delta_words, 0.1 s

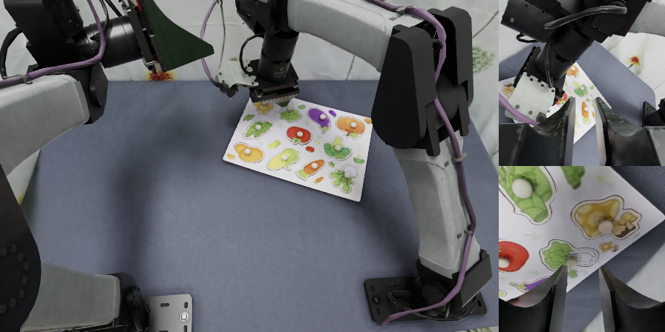R 86 515 461, -8 100 5, -32 -7 95, 31. L -61 313 379, 90 0 44, 37 -54 -75, 19. Camera 565, 3 88 48, 100 -4 0

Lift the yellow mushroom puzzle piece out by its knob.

R left 20 up 2 away 10 tipaway 2 ccw 4 tipright 1 open 1 L right 0 open 1
